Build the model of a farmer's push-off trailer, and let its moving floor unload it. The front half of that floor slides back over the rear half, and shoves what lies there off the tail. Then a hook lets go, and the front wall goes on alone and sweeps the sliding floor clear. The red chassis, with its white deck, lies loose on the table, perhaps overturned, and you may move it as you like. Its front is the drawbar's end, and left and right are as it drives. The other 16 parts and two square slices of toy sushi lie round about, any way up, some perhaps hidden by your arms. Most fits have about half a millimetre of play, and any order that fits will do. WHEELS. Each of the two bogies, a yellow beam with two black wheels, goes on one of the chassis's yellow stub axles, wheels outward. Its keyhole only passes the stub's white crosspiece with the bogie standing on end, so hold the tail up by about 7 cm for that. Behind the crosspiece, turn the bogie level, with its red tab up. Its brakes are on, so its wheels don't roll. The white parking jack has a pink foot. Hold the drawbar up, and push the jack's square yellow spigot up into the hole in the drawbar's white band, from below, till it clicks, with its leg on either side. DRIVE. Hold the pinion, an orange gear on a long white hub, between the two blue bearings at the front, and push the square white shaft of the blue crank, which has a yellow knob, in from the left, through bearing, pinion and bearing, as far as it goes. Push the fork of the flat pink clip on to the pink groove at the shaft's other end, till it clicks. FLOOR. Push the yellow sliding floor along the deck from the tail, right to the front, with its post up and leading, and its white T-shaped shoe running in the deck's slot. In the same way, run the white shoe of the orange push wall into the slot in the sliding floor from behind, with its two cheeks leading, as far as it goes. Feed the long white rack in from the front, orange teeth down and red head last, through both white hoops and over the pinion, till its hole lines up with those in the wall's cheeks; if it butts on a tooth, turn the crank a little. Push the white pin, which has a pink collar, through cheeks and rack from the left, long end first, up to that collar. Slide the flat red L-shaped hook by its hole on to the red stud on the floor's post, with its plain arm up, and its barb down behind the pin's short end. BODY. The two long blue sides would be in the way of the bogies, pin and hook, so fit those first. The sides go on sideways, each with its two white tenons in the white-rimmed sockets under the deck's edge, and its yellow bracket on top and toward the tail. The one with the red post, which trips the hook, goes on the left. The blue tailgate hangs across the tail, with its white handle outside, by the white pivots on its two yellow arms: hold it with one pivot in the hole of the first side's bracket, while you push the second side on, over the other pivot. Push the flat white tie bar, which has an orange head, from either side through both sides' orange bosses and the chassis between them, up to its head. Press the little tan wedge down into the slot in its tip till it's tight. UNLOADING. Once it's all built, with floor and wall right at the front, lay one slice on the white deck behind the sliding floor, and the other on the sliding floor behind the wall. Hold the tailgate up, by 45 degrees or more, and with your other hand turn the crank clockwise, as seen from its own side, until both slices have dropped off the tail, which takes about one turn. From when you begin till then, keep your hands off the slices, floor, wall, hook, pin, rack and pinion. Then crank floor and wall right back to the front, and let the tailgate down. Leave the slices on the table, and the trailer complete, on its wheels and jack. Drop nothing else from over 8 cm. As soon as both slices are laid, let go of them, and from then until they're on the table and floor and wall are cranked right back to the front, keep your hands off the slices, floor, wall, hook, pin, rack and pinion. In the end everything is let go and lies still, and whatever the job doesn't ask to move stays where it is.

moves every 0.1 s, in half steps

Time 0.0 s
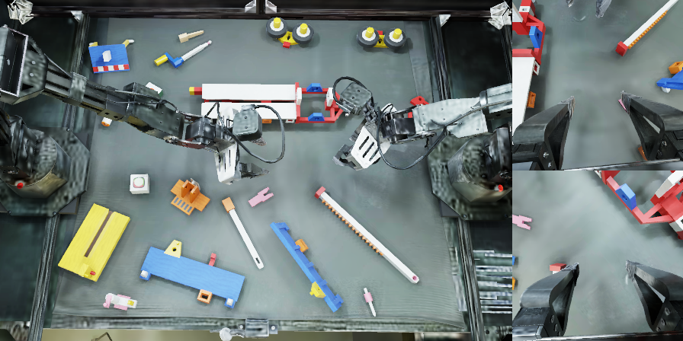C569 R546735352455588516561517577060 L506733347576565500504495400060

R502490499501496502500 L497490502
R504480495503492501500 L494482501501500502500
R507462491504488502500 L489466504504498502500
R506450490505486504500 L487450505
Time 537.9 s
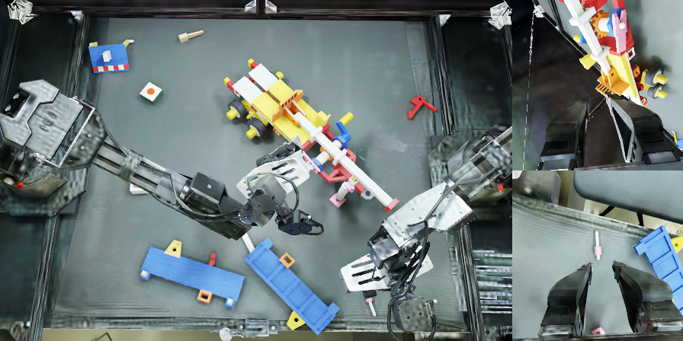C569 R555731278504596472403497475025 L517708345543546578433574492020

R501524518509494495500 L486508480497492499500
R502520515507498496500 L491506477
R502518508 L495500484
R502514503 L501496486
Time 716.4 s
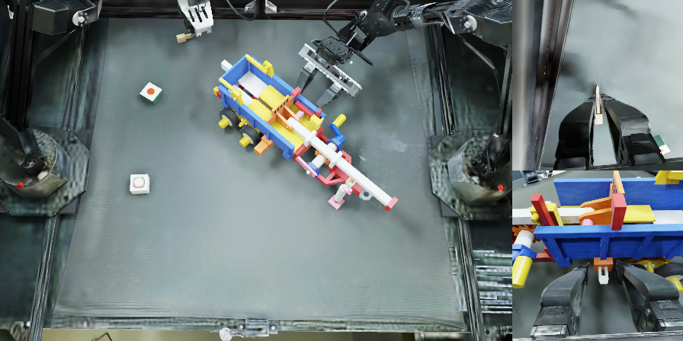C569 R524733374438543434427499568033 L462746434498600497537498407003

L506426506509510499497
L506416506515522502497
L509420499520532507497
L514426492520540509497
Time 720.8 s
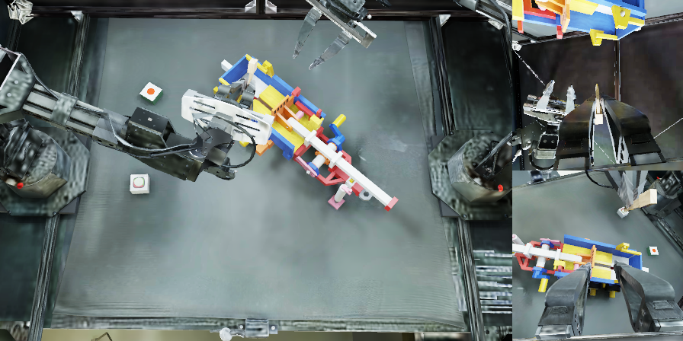C569 R520688374442561446421475555028 L498685363533546582407503536003

R486418457515498502500 L522522431517524513497
R489438467512498504500 L516518444512518509497
R487444463512498500500 L512518453511516507497
R486440457511500496500 L510522459512514509497
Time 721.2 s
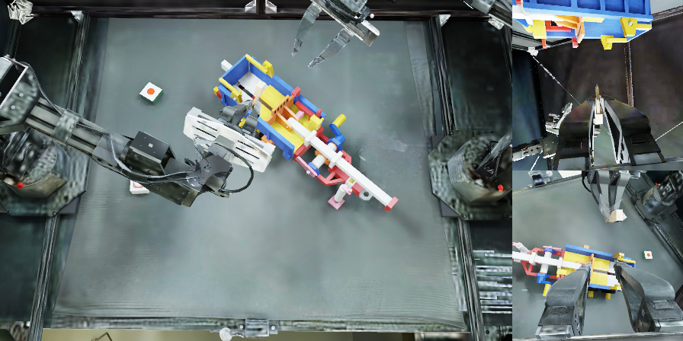C569 R519678369444566450420473554028 L500688354539543581411496545003

R483428440513500495500 L511526449512516509497
R486448457509500499500 L509518457509514507497
R478470452506502490500 L510516462509512507497
R472486449502506480500 L508518467510510506497
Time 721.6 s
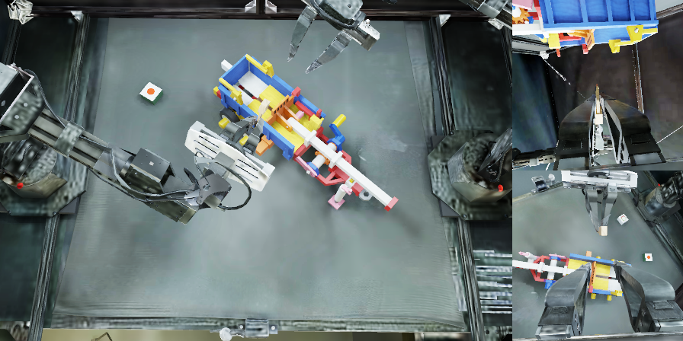C569 R516671361448571453419477554028 L501691348543542580414491551003

R466492443502504480500 L508516467509510504497
R469512456501500483500 L505510474507508503497
R472520472501502486500 L502506485504504502497
R477522481500502488500 L500504493
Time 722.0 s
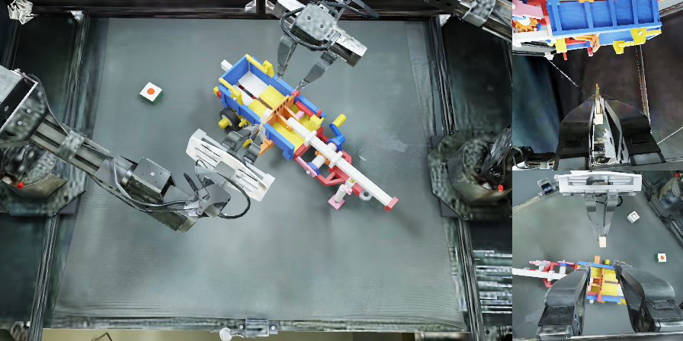C569 R512674354456577454418486556028 L502693345545541579416489553003

R480518482499502491500 L502504496
R483512487 L502502496
R484508489 L500502496
R485508490
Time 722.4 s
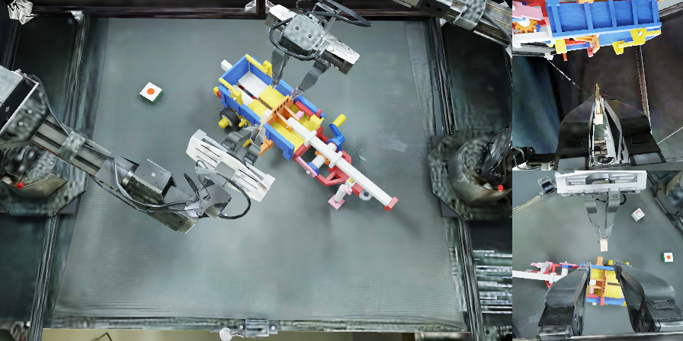C569 R510676352458579454418489556028 L502693345545541580416488553003

R485510490 L500500496
R486512488 L502500496
R487516487
R490516487
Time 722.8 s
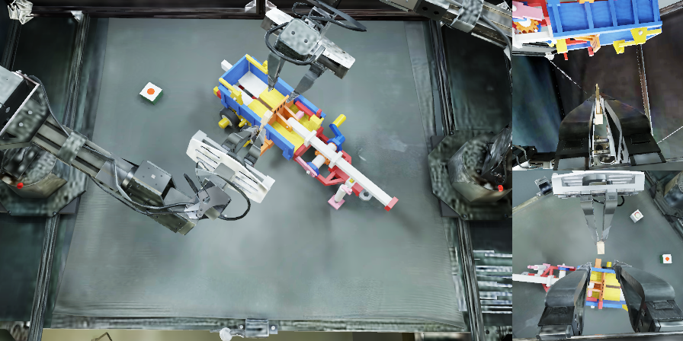C569 R509677351458578455418488556028 L502693344545540580416488554003

R492514491
R495510491
R496508493
R496506493
R496506493
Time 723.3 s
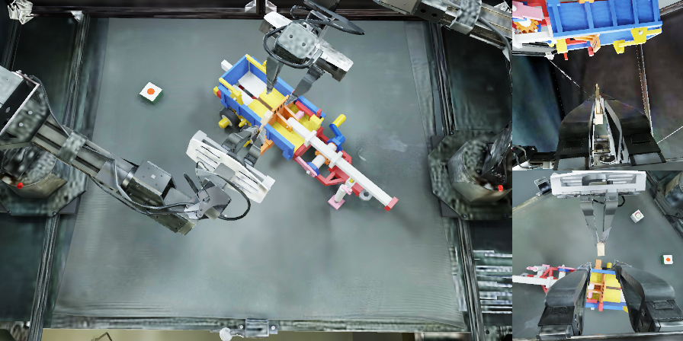C569 R508678351458578454418489556028 L502693344545540580416488554003

R497504495
R498504497
hold
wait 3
R499504498
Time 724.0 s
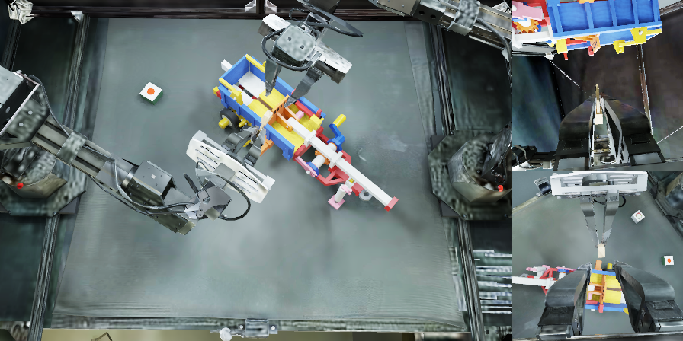C569 R508679350458578454418489556028 L502693344545540580416488554003

R496510498501500497500
R496510498
R495512496502498499500
R493510497
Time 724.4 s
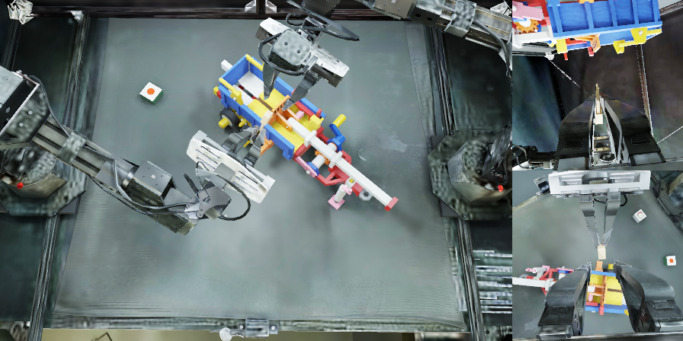C569 R507681349459579454418490556028 L502693344545540580416488554003

R493512497504498500500
R495512499
R495512496
R496510498
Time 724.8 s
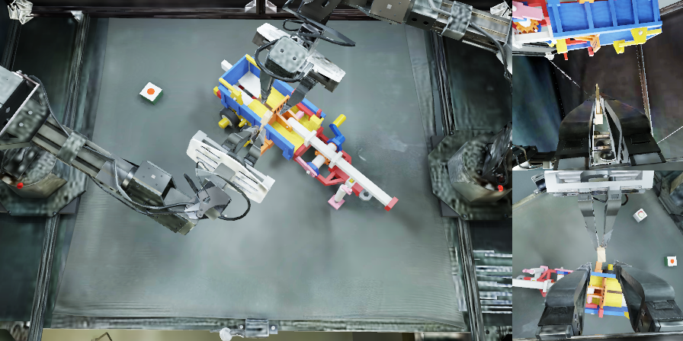C569 R506683349459580455418489556028 L502693344545540580416488554003

R495508496
R496512498
R495510496
R495510496
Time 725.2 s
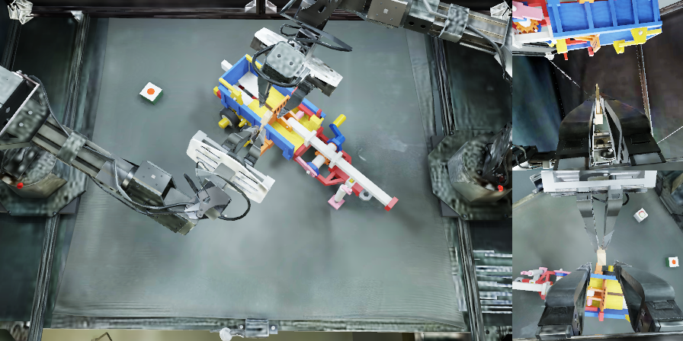C569 R505685348459580455418489556028 L502693344545540580416488554003

R494510494
R494510494
R494510494
R494510494
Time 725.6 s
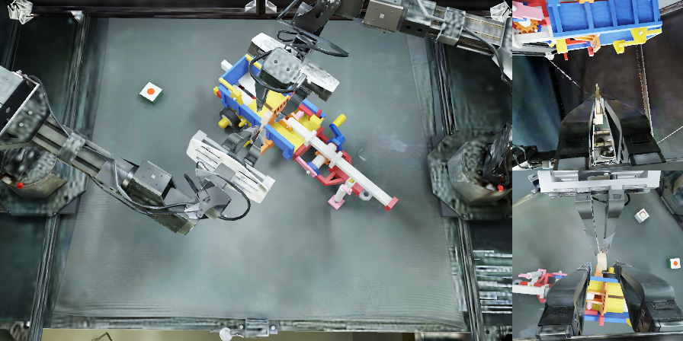C569 R504687347459580455418489556028 L502693344545540580416488554003

R495510496
R498506497
hold
hold
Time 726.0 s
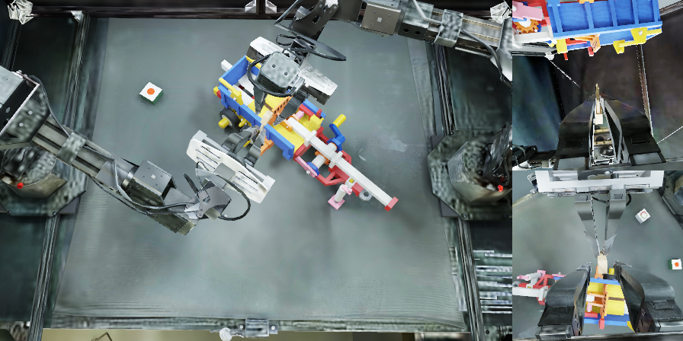C569 R504688346459580455418489556028 L502693344545540580416488554003

hold
hold
hold
R499498503
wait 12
